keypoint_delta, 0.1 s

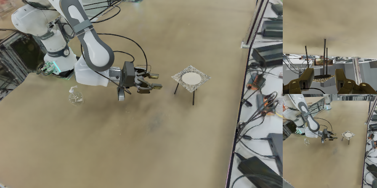R 5 624 611, 90 41 17, -16 -6 99, 43. Camera 739, -9 75 65, 99 11 0

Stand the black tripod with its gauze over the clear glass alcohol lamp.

R508512502498500496507496487
